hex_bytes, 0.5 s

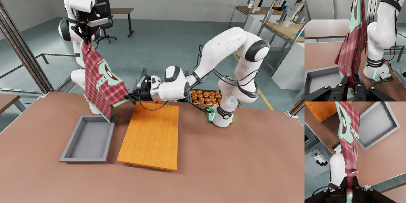R -307 248 685, -30 93 22, -60 0 -80, 12. L -144 541 621, -87 39 31, 33 -2 94, 13. Camera 937, 0 68 73, 100 0 0

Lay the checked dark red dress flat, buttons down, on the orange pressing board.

800800800800800800FF6804802803800800800FF5
